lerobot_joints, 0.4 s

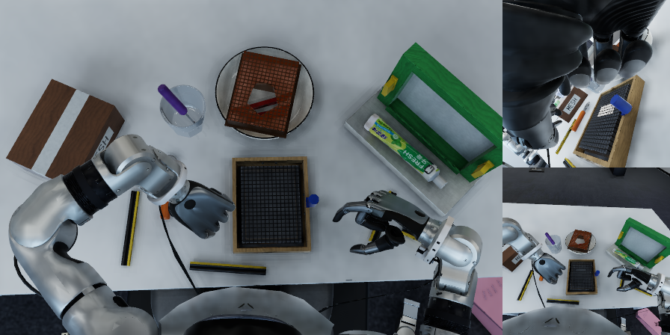R joints 14 -39 -14 2 18 -36 71, 177 -151 119, -43 82 -37, -85 -51 -15, 43, tips 3 -65 139, 2 -122 137, 13 -74 87, 27 -78 83, 40 -81 75. L joints -62 55 -63 -8 79 -73 24, 207 83 84, 23 9 -97, -62 -75 -21, 26, tips -4 76 133, -6 115 132, 5 79 82, 19 82 79, 34 82 75. Camera 61 -6 947, 25 1 -97, 4 -100 0
{"right_j1.pos": 13.6, "right_j2.pos": -39.1, "right_j3.pos": -13.6, "right_j4.pos": 1.6, "right_j5.pos": 17.9, "right_j6.pos": -35.9, "right_j7.pos": 70.6, "right_grip.pos": 51, "right_thumb_x.pos": 3.4, "right_thumb_y.pos": -65.3, "right_thumb_z.pos": 138.9, "right_index_x.pos": 2.5, "right_index_y.pos": -122.2, "right_index_z.pos": 137.1, "right_middle_x.pos": 13.1, "right_middle_y.pos": -74.0, "right_middle_z.pos": 87.2, "right_ring_x.pos": 26.8, "right_ring_y.pos": -78.0, "right_ring_z.pos": 82.6, "right_little_x.pos": 39.8, "right_little_y.pos": -80.9, "right_little_z.pos": 74.6, "left_j1.pos": -61.8, "left_j2.pos": 54.8, "left_j3.pos": -62.9, "left_j4.pos": -7.5, "left_j5.pos": 79.2, "left_j6.pos": -73.4, "left_j7.pos": 23.9, "left_grip.pos": 31, "left_thumb_x.pos": -4.0, "left_thumb_y.pos": 75.6, "left_thumb_z.pos": 133.2, "left_index_x.pos": -5.8, "left_index_y.pos": 115.2, "left_index_z.pos": 132.4, "left_middle_x.pos": 5.0, "left_middle_y.pos": 78.8, "left_middle_z.pos": 82.1, "left_ring_x.pos": 19.4, "left_ring_y.pos": 82.4, "left_ring_z.pos": 79.2, "left_little_x.pos": 33.9, "left_little_y.pos": 82.5, "left_little_z.pos": 75.2}

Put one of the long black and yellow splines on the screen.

{"right_j1.pos": 13.6, "right_j2.pos": -39.1, "right_j3.pos": -13.6, "right_j4.pos": 1.6, "right_j5.pos": 17.9, "right_j6.pos": -35.9, "right_j7.pos": 70.6, "right_grip.pos": 55, "right_thumb_x.pos": 3.4, "right_thumb_y.pos": -65.4, "right_thumb_z.pos": 138.9, "right_index_x.pos": 2.5, "right_index_y.pos": -122.2, "right_index_z.pos": 137.1, "right_middle_x.pos": 13.1, "right_middle_y.pos": -74.0, "right_middle_z.pos": 87.2, "right_ring_x.pos": 26.9, "right_ring_y.pos": -78.0, "right_ring_z.pos": 82.6, "right_little_x.pos": 39.8, "right_little_y.pos": -80.9, "right_little_z.pos": 74.6, "left_j1.pos": -48.7, "left_j2.pos": 69.2, "left_j3.pos": -64.4, "left_j4.pos": 12.1, "left_j5.pos": 94.3, "left_j6.pos": -65.7, "left_j7.pos": 56.9, "left_grip.pos": 36, "left_thumb_x.pos": -3.9, "left_thumb_y.pos": 75.7, "left_thumb_z.pos": 133.2, "left_index_x.pos": -5.8, "left_index_y.pos": 115.1, "left_index_z.pos": 132.3, "left_middle_x.pos": 5.0, "left_middle_y.pos": 78.8, "left_middle_z.pos": 82.1, "left_ring_x.pos": 19.4, "left_ring_y.pos": 82.4, "left_ring_z.pos": 79.2, "left_little_x.pos": 33.9, "left_little_y.pos": 82.5, "left_little_z.pos": 75.2}
